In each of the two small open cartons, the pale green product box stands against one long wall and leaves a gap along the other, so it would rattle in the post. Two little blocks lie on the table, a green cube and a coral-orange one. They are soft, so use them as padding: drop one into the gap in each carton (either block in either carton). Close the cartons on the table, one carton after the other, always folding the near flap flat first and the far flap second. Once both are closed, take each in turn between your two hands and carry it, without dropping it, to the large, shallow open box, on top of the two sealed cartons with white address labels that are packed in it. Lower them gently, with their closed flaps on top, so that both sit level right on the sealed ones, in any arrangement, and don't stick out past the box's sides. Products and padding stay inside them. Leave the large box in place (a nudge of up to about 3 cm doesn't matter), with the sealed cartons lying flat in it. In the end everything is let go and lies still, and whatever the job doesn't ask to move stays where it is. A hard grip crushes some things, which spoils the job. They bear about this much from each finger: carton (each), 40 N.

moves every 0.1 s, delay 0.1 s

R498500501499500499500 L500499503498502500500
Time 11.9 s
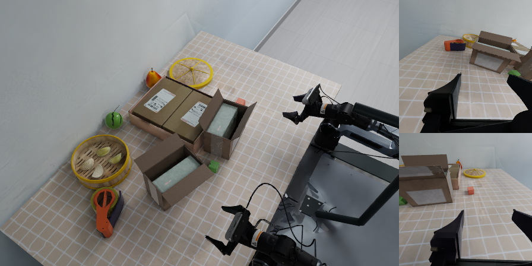C552 R593756491426541553557498582100 L513751363421535550549488586100

R497499501498500497500 L500498506497504500500
R492497504496499494500 L501495513493509501500
R488492506495499492500 L501490520491514501500
R482489510494499491493 L502487526489517502500
R478489513493499490493 L502487529489519502500
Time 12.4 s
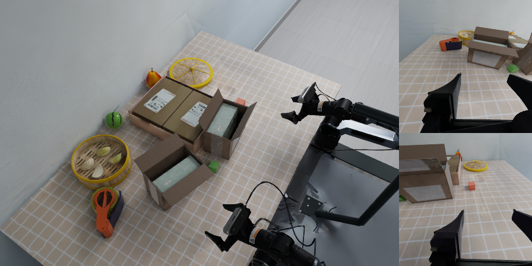C552 R591757492431554548556498583097 L513750368428542555559496580100

R472491515492499489489 L503487530488520503492
R469493517492498488492 L503488532487520503492
R465496520491498486489 L504488533487520503491
R462499521491498485492 L504488535487520503494
R461502522491499485488 L505489535487519504492
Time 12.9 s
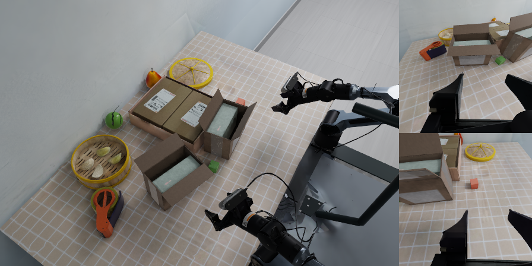C552 R579756499443573538554499584080 L515746380444552565579510561089

R462506522490499485491 L505491534488518504495
R471506517492499488495 L504494526491513503500
R471508516492499488493 L504496525491512502495
R469509516492499487493 L505497527490512502495
R470508516492499487500 L505498526490512502500
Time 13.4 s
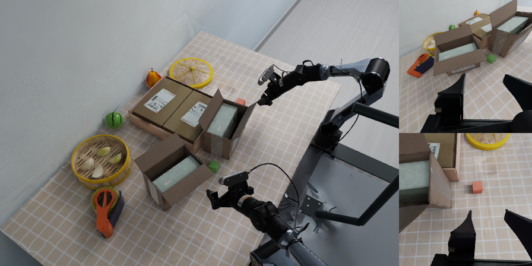C552 R565760507459587526553499585065 L517743392455559567589521541080

R469509517492499487500 L506500528489513503494
R468511517491499486500 L507501531487513503494
R474509514493499489500 L506502526489511503500
R480508510494499491500 L506505529488512504494
R485506507495499493500 L507508533486513504495
